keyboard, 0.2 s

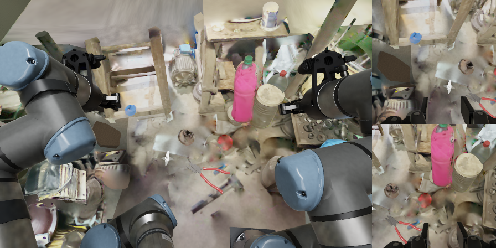R 272 491 313, -5 89 46, 99 -2 14, 39. L -255 503 340, 3 93 37, 100 -5 5, 44. Camera 1102, -4 87 48, 100 4 0

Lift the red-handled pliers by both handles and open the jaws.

R> a11 f50 s1 k2 q6 x3 L> d32 f49 s6 k4 q3 l2 x9
